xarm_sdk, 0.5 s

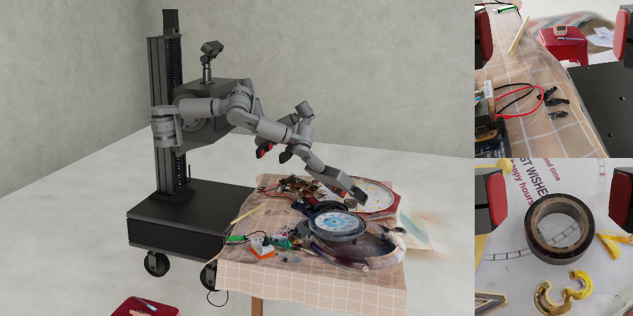R 781 -20 45, 40 65 -64, 87 -50 3, 83. L 367 72 150, -22 -95 -21, -97 23 -5, 106. Base. Camera 945 -1817 861, -35 87 -34, 93 37 0
right.set_servo_cartesian([781.1, -19.7, 45.2, 177.2, -49.9, 62.4])
right.set_gripper_position(665)
left.set_servo_cartesian([367.3, 72.4, 150.1, -167.3, -77.7, -115.7])
left.set_gripper_position(850)
base.move(0.0, 0.0, 0.0)

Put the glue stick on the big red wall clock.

right.set_servo_cartesian([758.3, -29.9, 100.2, 177.3, -49.7, 62.8])
right.set_gripper_position(710)
left.set_servo_cartesian([367.3, 72.6, 150.1, -167.3, -77.7, -115.5])
